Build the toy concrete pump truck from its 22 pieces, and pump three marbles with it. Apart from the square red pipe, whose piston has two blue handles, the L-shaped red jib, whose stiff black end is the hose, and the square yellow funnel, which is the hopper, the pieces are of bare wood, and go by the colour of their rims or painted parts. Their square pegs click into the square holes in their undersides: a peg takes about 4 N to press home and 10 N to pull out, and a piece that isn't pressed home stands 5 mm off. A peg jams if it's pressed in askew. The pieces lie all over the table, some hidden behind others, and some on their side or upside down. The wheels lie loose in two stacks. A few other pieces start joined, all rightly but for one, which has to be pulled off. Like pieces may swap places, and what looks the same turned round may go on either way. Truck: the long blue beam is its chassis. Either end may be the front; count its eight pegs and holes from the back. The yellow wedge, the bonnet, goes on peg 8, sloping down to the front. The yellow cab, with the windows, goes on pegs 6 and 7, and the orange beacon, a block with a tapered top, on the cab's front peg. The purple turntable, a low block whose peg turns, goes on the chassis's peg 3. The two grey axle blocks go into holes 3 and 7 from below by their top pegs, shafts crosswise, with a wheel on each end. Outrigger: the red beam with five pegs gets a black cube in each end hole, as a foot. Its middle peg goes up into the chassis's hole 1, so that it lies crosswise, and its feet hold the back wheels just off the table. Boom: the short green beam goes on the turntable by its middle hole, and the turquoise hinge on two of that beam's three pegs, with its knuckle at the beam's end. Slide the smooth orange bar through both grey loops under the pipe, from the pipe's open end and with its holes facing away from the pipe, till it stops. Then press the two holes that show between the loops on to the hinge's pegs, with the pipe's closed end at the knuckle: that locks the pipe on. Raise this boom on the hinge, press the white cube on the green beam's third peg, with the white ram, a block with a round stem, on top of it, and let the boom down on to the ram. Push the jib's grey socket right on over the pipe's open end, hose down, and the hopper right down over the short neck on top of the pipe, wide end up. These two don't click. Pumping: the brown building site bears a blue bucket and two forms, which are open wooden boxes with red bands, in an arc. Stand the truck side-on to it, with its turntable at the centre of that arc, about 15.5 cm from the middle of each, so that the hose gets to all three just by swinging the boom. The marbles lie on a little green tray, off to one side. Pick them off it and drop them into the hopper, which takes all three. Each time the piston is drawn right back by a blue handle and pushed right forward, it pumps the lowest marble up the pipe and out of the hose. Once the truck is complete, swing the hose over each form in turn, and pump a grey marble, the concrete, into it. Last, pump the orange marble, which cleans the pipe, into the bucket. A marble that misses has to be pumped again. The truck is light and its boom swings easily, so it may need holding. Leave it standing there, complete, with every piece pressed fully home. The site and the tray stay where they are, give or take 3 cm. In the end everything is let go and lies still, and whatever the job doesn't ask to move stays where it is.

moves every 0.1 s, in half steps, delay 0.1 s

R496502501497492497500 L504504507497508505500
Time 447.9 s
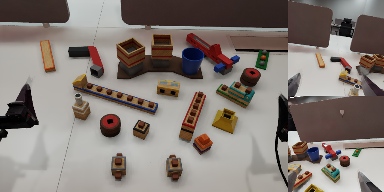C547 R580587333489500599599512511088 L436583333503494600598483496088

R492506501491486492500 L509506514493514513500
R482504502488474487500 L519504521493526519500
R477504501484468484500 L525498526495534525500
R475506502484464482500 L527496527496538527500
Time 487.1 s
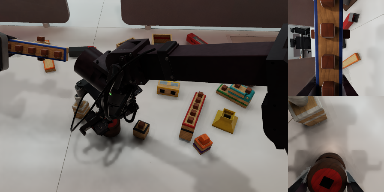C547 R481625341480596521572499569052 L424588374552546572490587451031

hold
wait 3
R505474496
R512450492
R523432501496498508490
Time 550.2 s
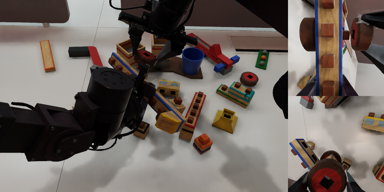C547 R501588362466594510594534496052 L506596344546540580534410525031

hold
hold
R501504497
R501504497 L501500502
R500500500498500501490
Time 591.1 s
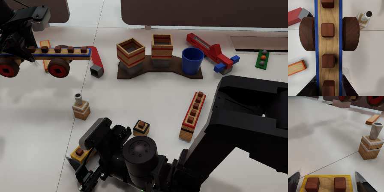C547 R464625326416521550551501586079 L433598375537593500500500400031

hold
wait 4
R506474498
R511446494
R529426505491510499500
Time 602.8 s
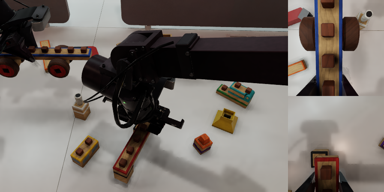C547 R503616335516594530590499456032 L433598375537593500500500400031

R485510507
R487510506499502498490
R489510506
R491510505
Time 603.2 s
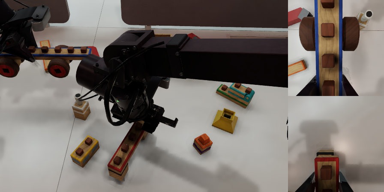C547 R500617337517594530589499454032 L433598375537593500500500400031

R491512505
R494510502
R498508501
R500506500
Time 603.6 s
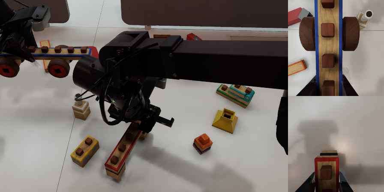C547 R499617338517594530589499454032 L433598375537593500500500400031

R499506498
R499506498
R499506498
R500504500
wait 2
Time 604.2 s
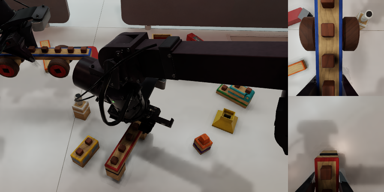C547 R499618337517594530589498454032 L433598375537593500500500400031

hold
R497502499
hold
R499504498
hold
R500506500
R500508500
R500508500
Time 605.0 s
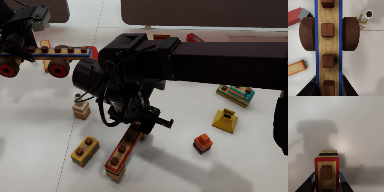C547 R499619337517594530589498455032 L433598375537593500500500400031

R500508500
R498508501
R498510501
R500510500
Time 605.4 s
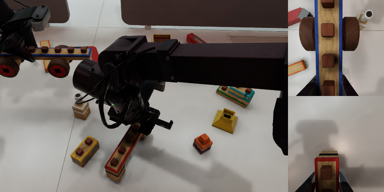C547 R499620337517594530589498455032 L433598375537593500500500400031

R500510500
R500508500
R500508500
R500510500
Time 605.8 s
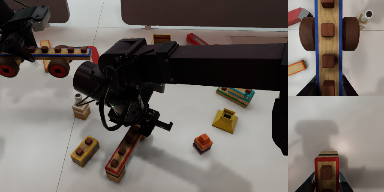C547 R499621337518594530589498455032 L433598375537593500500500400031

R500512500
R500514500
R500514500
R500512500
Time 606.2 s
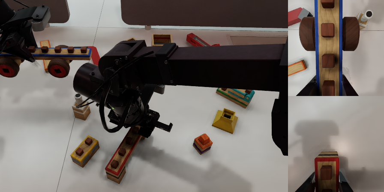C547 R499622337518593531589498455032 L433598375537593500500500400031

R499510498
R499510498
R499510498
R497508499
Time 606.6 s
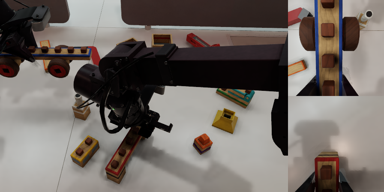C547 R499622337518593531589498455032 L433598375537593500500500400031

R497508499
R499506498
R499506498
R497508499
R497508499
R499506498
R499506498
R501480502
R501452504
R521454527498492501490
R540470546497486499490
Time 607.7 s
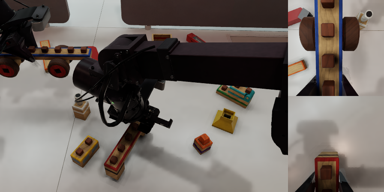C547 R500618339517594530590498456032 L433598375537593500500500400031

R548480560499482498490
R525482538501486502490
R520486536501482504490
R529490545499480503490
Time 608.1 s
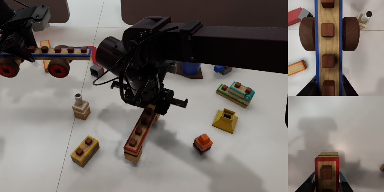C547 R507616348515594531593497463032 L433598375537593500500500400031

R541488563501480502490
R526488542503484501490
R520488538501482504490
R527488546499478504490
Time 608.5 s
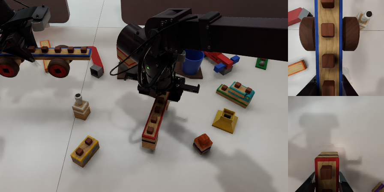C547 R514617357512594531596496473032 L433598375537593500500500400031

R541486564501480504490
R527486544503484501490
R519488540503482501490
R522488550501478504490
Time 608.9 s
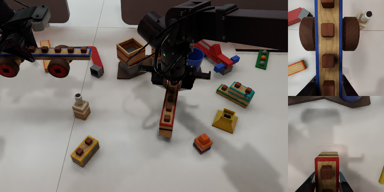C547 R521616366509594531598496482032 L433598375537593500500500400031

R538488566501480504490
R527492544501486502490
R515498535501484502490
R511500534501482504490
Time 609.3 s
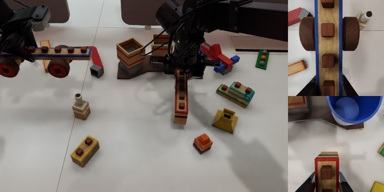C547 R528616376506595532599497490032 L433598375537593500500500400031

R519500540501484504490
R518496536503488503490
R505494522503490503490
R495502510503494503490
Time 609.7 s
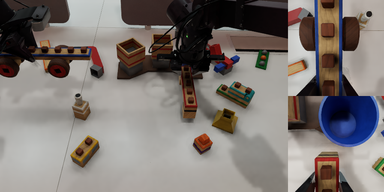C547 R533618382504595532600497497032 L433598375537593500500500400031

R492508507
R493512504
R495508504
R495506504
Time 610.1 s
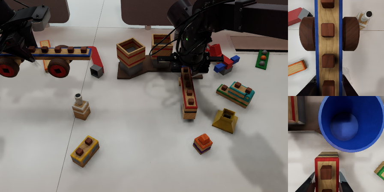C547 R532620382503595532600497497032 L433598375537593500500500400031

R495506504
R494504502
R492502502
R492504502
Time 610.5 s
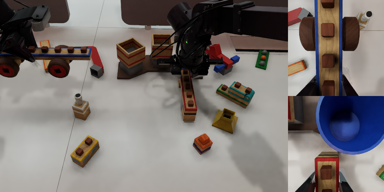C547 R532622382503595532600498497032 L433598375537593500500500400031

R494504502
R494502502
R494502502
R494502502
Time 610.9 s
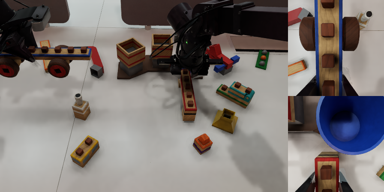C547 R532622382503594533600498497032 L433598375537593500500500400031

R494502502
R494502502
R494502502
R494502502
R496502499
hold
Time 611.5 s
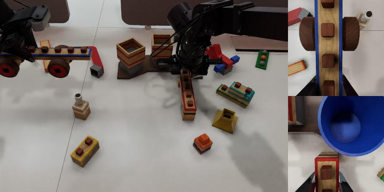C547 R532622383503594534600498498032 L433598375537593500500500400031

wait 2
R497500499
R497500499498498501520
R497500499498498501520
R497500499498498501516
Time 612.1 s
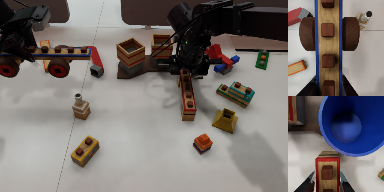C547 R532623382502595532600499498048 L433598375537593500500500400031

R501492502
R501492502
R502494499
hold
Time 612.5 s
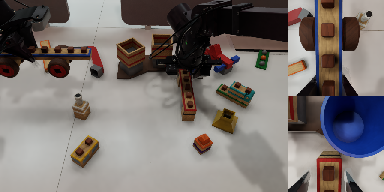C547 R532623382502595532600499499050 L433598375537593500500500400031

R501470496
R501444489
R501430485506488505500
R501434483509474508500
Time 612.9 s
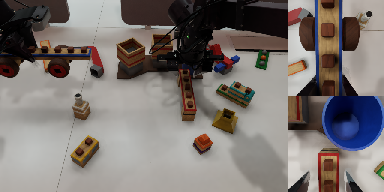C547 R532615381500594533600499501050 L433598375537593500500500400031

R501454485509464510500
R501472491512460511500
R500480494512458511500
R497480497512456513500
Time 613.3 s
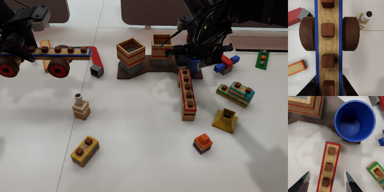C547 R533608378486592536597505524050 L433598375537593500500500400031

R496480495514456512460
R496482493514456512460
R496484495514456512465 L527500500
R496484495512456513484 L557502501
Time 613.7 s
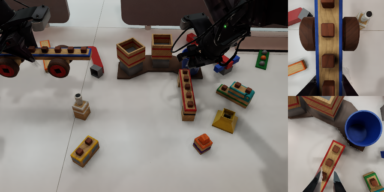C547 R534606376470588537587510549002 L434598374538593499500499400031

R496486495512462513500 L576498501
R496488493512468511500 L580494502
R494488495509470510500 L576494501
R493490498507478508500 L547496502
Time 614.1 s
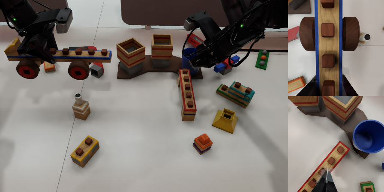C547 R535604375457584533574511566000 L449599374537593498499498400031

R494490495507478508500 L547496504
R496490495507476508500 L558496503
R496488493509472510500 L576496501
R496492493506480506500 L553496502
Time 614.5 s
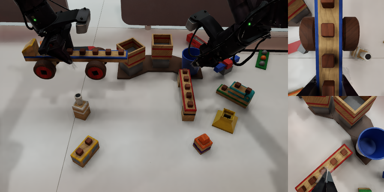C547 R535603374449581530564512576000 L461599374537593498499498400031

R497492490504480507500 L547496504
R497492490505476509500 L556498505503496503490
R497490490507472510500 L575500505
R496492493506480506500 L554502504
